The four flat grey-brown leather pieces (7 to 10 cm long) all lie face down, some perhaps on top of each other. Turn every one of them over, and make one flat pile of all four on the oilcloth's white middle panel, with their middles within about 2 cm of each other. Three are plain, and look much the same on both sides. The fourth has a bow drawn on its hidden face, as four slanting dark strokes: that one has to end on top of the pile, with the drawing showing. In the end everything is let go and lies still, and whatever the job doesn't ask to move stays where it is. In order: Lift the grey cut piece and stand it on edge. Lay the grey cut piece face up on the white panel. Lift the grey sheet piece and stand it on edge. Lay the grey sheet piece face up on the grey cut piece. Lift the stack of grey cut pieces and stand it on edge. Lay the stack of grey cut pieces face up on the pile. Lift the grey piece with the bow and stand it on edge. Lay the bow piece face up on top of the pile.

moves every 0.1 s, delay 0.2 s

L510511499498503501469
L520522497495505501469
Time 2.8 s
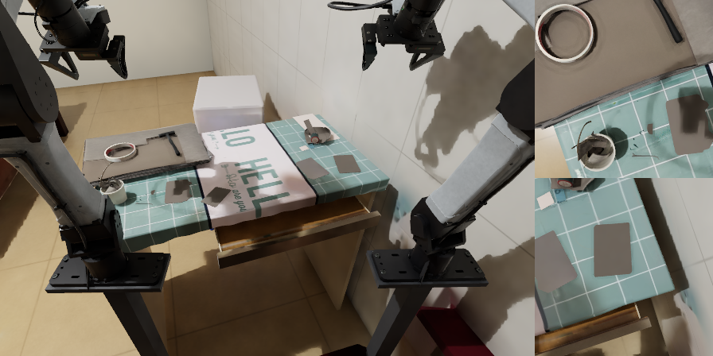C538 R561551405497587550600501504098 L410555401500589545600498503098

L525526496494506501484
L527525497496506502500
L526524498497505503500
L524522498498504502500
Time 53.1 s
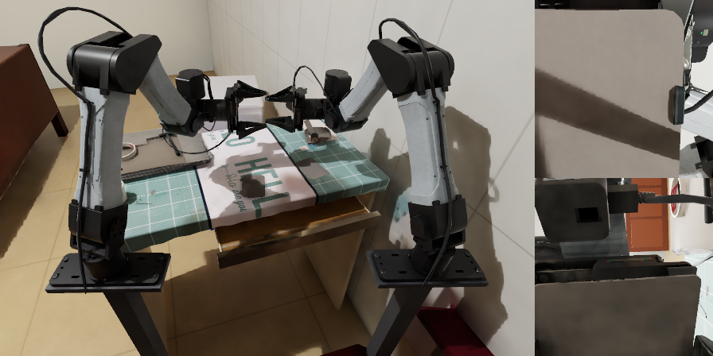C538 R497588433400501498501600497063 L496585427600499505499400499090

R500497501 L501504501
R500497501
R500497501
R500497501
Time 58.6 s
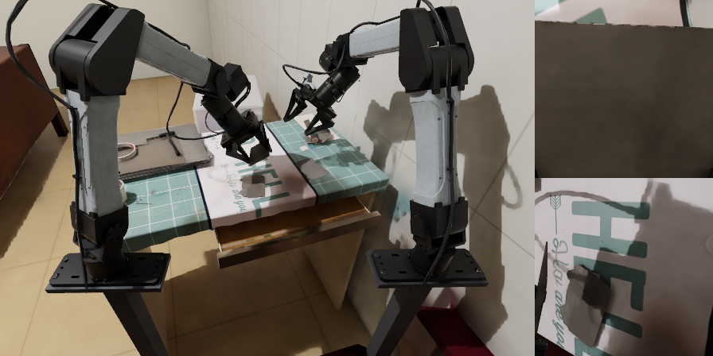C538 R518600428438578493573561531087 L493610409554584501584446501063

R522528486501494471500 L481522481497496532500
R522526487501494471500 L480523479497495532500
R523525487501495471500 L479523479497495531500
R523523487501495473500 L478520482497495529500
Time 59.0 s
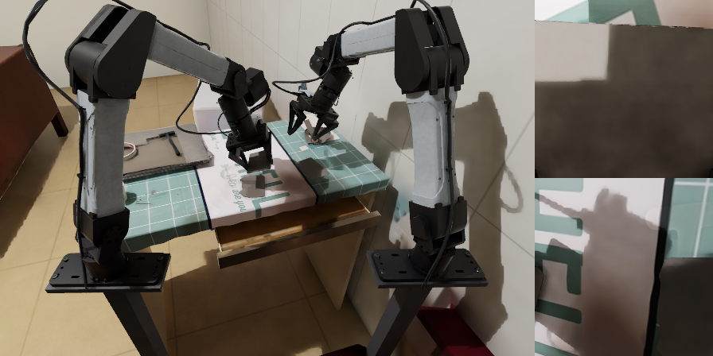C538 R523606427460591496584539538087 L493615404530595502595470499063

R520520488499497477500 L479514488498495524500
R518519487498497481500 L480512492498495517500
R517518486496498484500 L482509493498496511500
R515518486496499486500 L485509494498497507500
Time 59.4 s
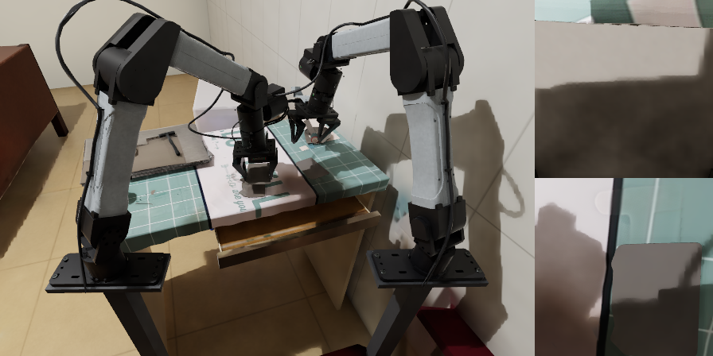C538 R526609426480598501588517544087 L491621400508600502600492500063

R514518485495499487500 L487510493498497506500
R513518484495499487500 L487513493498498506500
R512517485495499488500 L487515492497498506500
R512517485495499488500 L488515492497498505500
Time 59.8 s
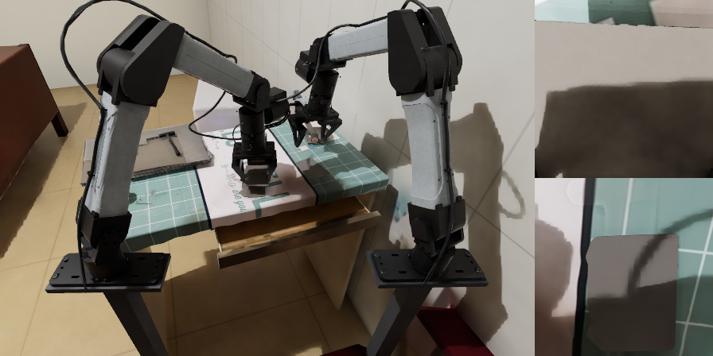C538 R529610426489599504589508546087 L490623401505600502600495501063

R510515485494499490500 L488511492497498505500
R509515486494500492500 L488508492498498504500
R508514486493500494500 L489506492498498504500
R508514486493501494500 L488505492497498505500
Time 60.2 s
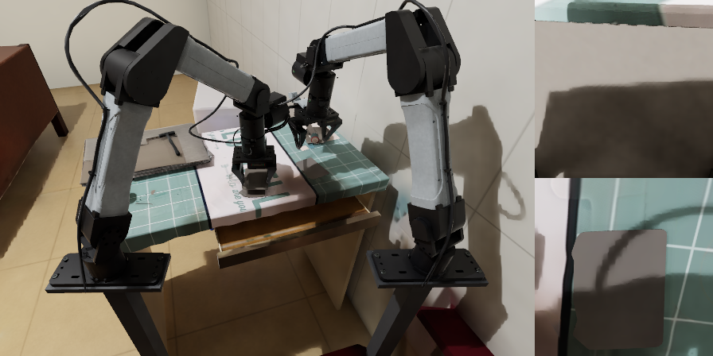C538 R530611426495600505588502547087 L490625401504600502600496501063

R508514485493501495500 L489504492498498505500
R507513487493500495500 L489503493498498505500
R504511490494500497500 L489503492497498504500
R502507495497500498500 L492502494498499503500
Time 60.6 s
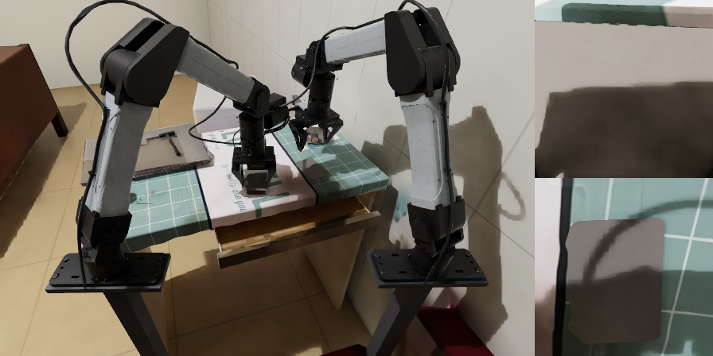C538 R531612424498600503588500547087 L490626400504600503600496502063

R500503498 L494501495498499502500
L496499498
L498499499
hold
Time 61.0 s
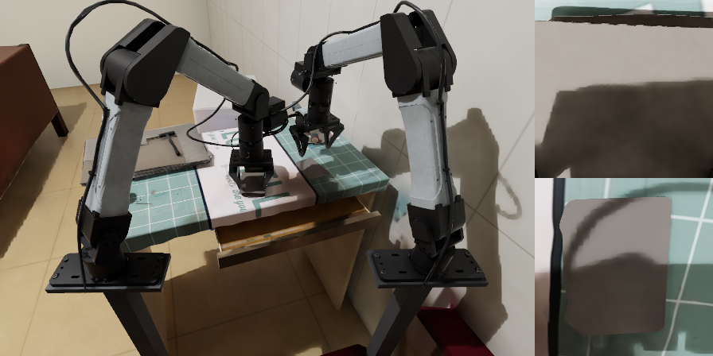C538 R532614422500600499588500547087 L488627399501600501600499503063

hold
hold
hold
hold
hold
L501498500
L501498500
L501498501
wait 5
R498509504 L501499500500501500514
R495520508 L501499500500501500514
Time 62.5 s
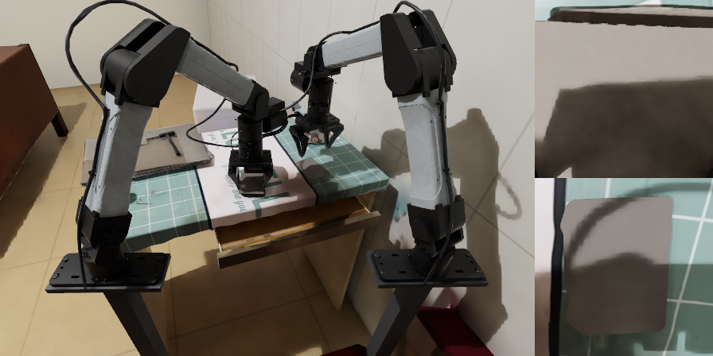C538 R532615422500600499588500547087 L487627398500600500600500503063

R493527510 L501499501500501500509
R493530511 L501499501
R493524510 L501499501
R494518508 L502499501
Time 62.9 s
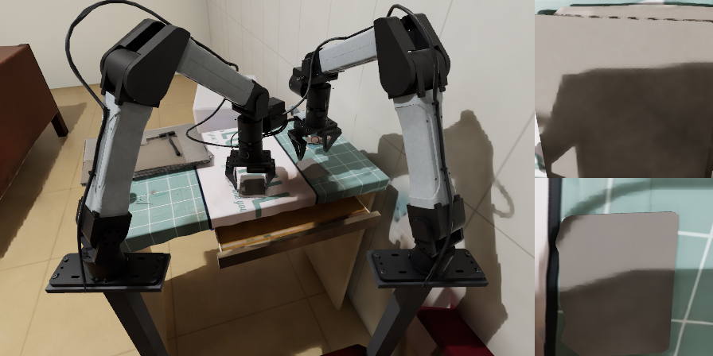C538 R531620423501600498588500547087 L487627398500600500600500503076

R495515506 L502499502
R497513504 L502499502
R497512503 L501499502
R497511502
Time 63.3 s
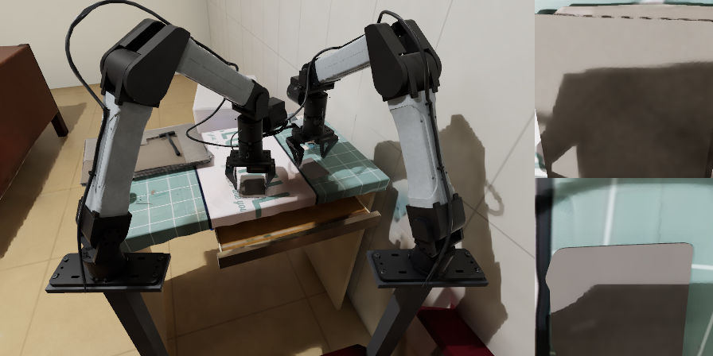C538 R530625425501600499588500547087 L487627398500600500600500503076

R497510502
R498510502
R498510502
R498510502
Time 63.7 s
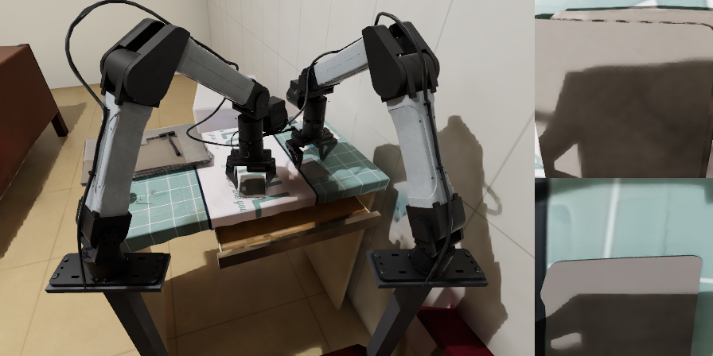C538 R530628425500600499588500547087 L487627399500600500600500503076

R498508502
R499506501
R499504501
R499503501
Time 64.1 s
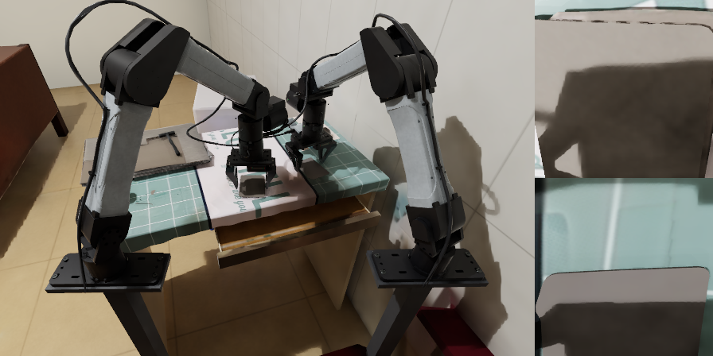C538 R530630425500600499588500547087 L487627399500600500600500503076

R499503501
R499503501
R499503501
R499502500
R499502500
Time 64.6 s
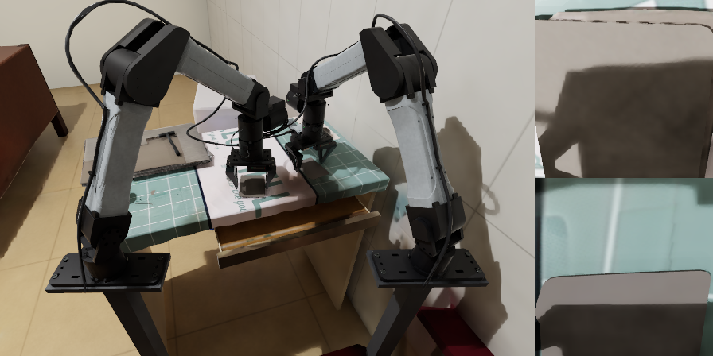C538 R529630425500600500588500547087 L487627399500600500600500503076

R499502500499499500495 L500493499500499500519
R499502500499499500495 L500485499500499500519
R499502501500499500492 L500479501500499500510
R500502501500500500492 L499474502
R501502501500500499492 L499473505501500492500
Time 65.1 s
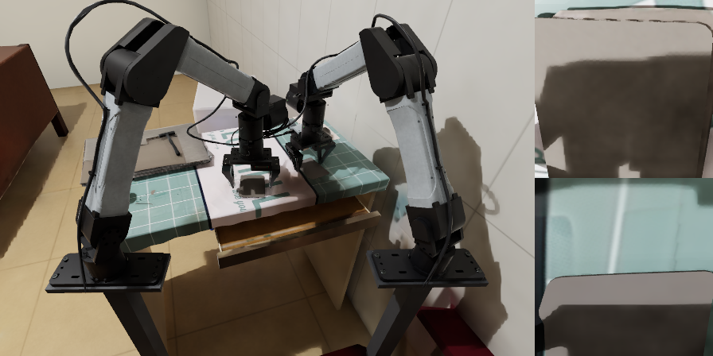C538 R529630425500600499588500547082 L487625399500600500600500503095

R501502501500500499492 L499473506501500484500
R501495501500500499492 L498474510501500477500
R501487501500500499492 L500478513501500473500
R496481501498501506492 L505481514501501471500
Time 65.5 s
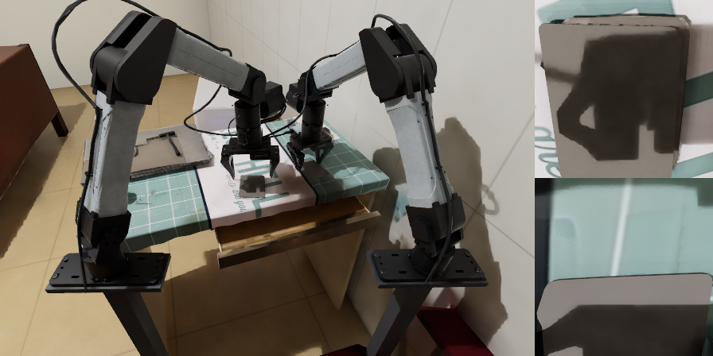C538 R529630425500600500588501547070 L487618401507600501600493503095

R491475502496503513492 L510482514501503469500
R486471503495505520492 L512480515502503468500
R483468503494506525495 L512478515503503467500
R481466503494506528495 L512476515503503466500
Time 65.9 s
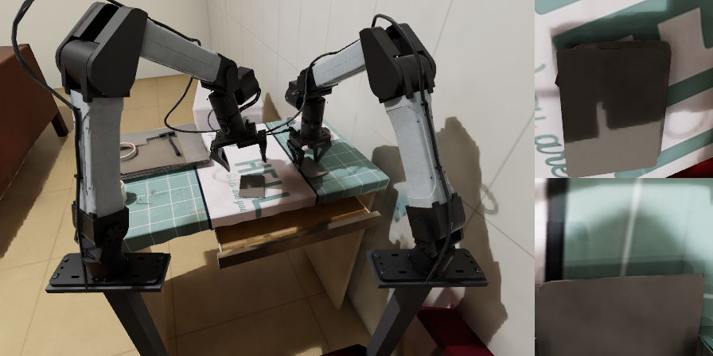C538 R527628426494600497588507546064 L484613406533594500594467507095

R478462503494506529506 L513474515504504466500
R474458503495506531500 L514473516505504466500
R473455504496506531500 L513471516505504466500
R473454505496506532500 L512470516505504465500
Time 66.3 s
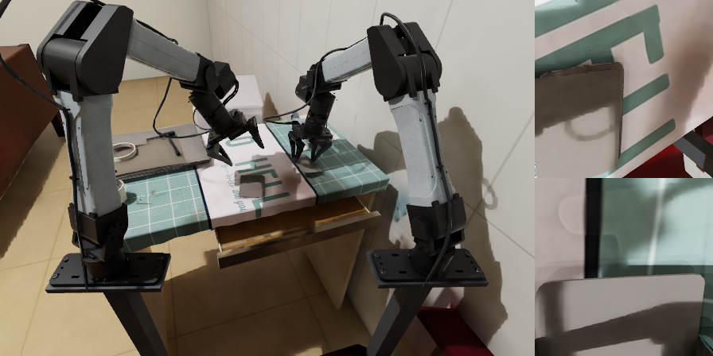C538 R524625426475596490588527539064 L484609410555584501583445508095

R473451507497507532500 L511468516506504465500
R473449509498507533500 L510469515506504465500
R473447509498507533500 L510470514505504465500
R474447509498507534500 L509470514504504465500
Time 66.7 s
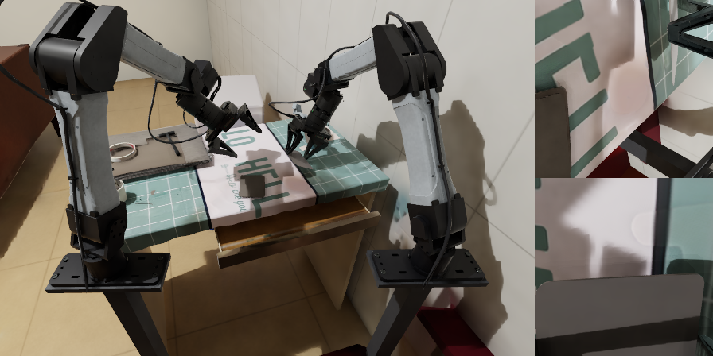C538 R519620426452587484581550529064 L485603416576565504564424507095

R475446508498507534500 L508472514503504465500
R476447506498507533500 L506475514503504466500
R477446506498507533500 L505474514503504466500
R477444507499507534500 L504471514504504466500
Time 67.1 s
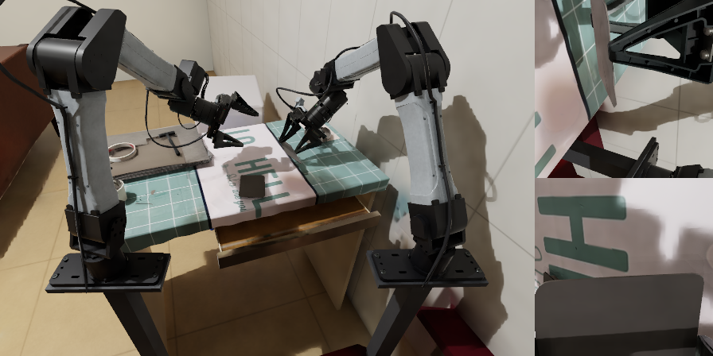C538 R512614428431571484568571519064 L486596421592540506539408505095

R478442508499507534500 L502468515506504466500
R479441509500506534500 L501470509507505474500
R480439511501506534500 L500474503507505480500
R480437511501506535500 L498479497507505486500
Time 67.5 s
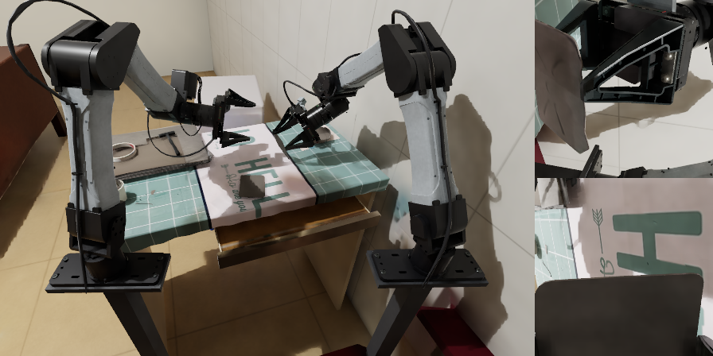C538 R506609428415551487551586507064 L487593427599515508514401508095

R481436511502505535500 L498483492506505491500
R482435510504503532500 L506487491506504495500
R485435510507502529500 L514493492505503497500
R488441505508500523500 L514498493504503498500
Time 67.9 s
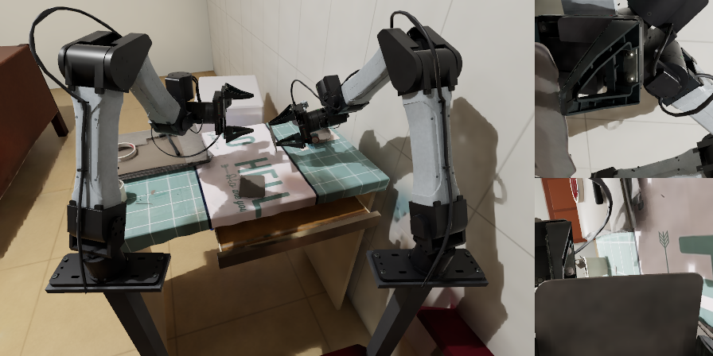C538 R502604431404528495528596494064 L488588429600502507502400505095

R491452500508498518500 L516500495503502499500
R494464497507497513500 L515500498503501499500
R496473495506497510500 L513499500504500499500
R498478494506497508500 L511500500503500499500
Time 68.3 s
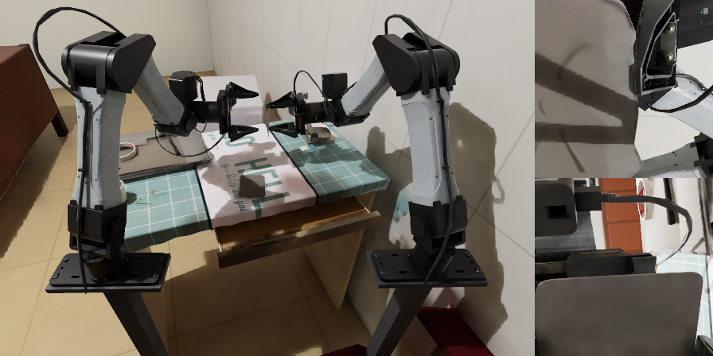C538 R498594434400509500509599494064 L491587427600501505501400504095

R498481494505497506500 L509502500
R498484494505497505500 L509502501
R499485494506497504500 L511502501
R499486493506497503500 L510501500
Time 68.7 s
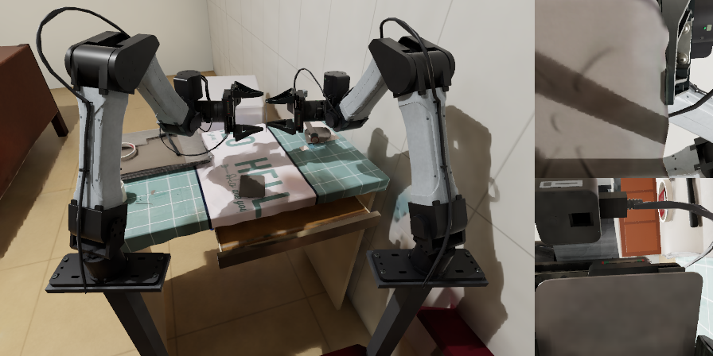C538 R497591435400504500504600494064 L494587428600501505501400504095

R499487493506497503500 L509501500
R499489494505498502500 L506501500
R500490496504498502500 L504502500
R500492498503499501500 L503502499
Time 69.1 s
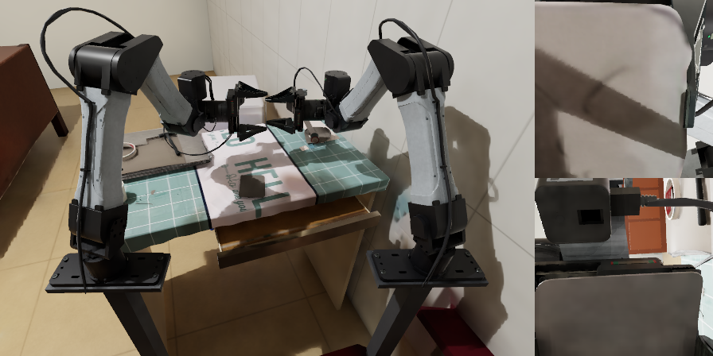C538 R497589434400502499502600496064 L497587428600501505501400503095

R501493499 L502502499
R501494500 L502502499
R501495500 L502502498
R500495500 L502501498
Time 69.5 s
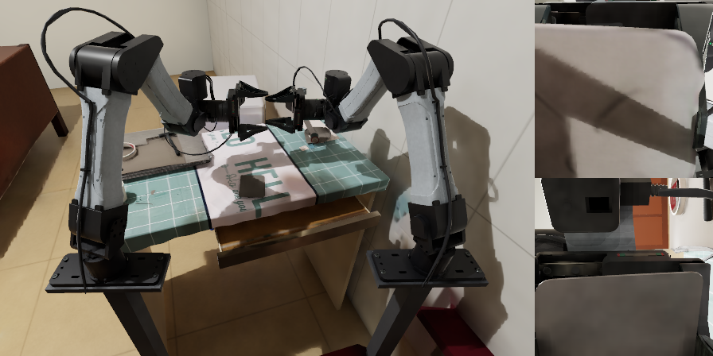C538 R497589433400501497501600497064 L497587428600501505501400503095

R500495500 L502498499503501499500
R501496501 L501497499503501499500
L500498499
hold
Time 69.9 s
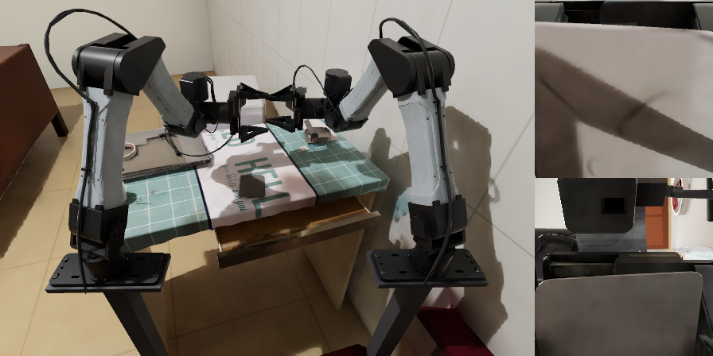C538 R497587433400500497500600498064 L498588428600501505500400503095

R500502501
R500502501
R500502501
hold
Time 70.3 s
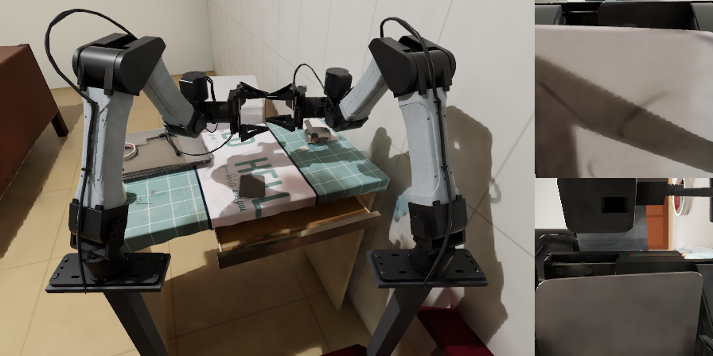C538 R497587433400500497500600499064 L498587428600500505500400501095

L500500500499500500495
L499499500499500500495
L499499500500500500492
L500499500500500500492
